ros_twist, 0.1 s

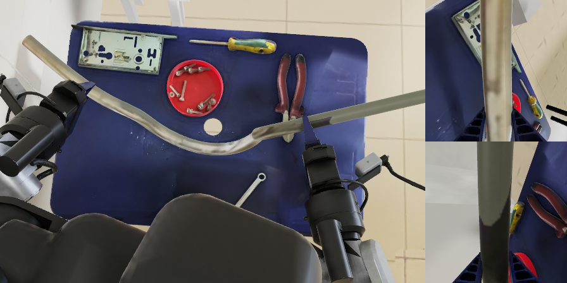R 371 -96 176, 84 41 -36, -22 -34 -91, 27. L 280 320 168, 69 1 -72, 71 -20 68, 26. Camera 130 2 1147, 15 6 -99, 37 -93 0

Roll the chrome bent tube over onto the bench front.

right_twist: {linear: {x: -0.076, y: -0.034, z: -0.007}, angular: {x: 0.17, y: -0.53, z: -0.10}}
right_gripper: {position: 0.000}
left_twist: {linear: {x: -0.027, y: -0.022, z: 0.020}, angular: {x: 0.16, y: -0.54, z: -0.12}}
left_gripper: {position: 0.000}
